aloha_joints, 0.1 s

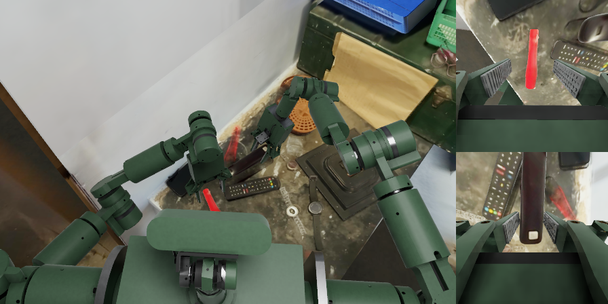R joints 8 109 71 30 36 69 -128, 544 -105 81, -1 22 -98, 76 63 13, 45. L joints 18 114 -35 -62 -57 115 -103, 379 48 94, -8 -4 -100, 49 -87 0, 73. Camera -123 -34 1145, 53 3 -85, 5 -100 0
[0.321, 1.988, -0.614, -1.076, -0.999, 2.006, -1.803, 0.86, 0.144, 1.900, 1.244, 0.523, 0.631, 1.210, -2.226, 0.53]

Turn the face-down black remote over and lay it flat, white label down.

[0.321, 1.988, -0.614, -1.076, -0.999, 2.006, -1.803, 0.88, 0.157, 1.899, 1.246, 0.519, 0.630, 1.225, -2.221, 0.46]
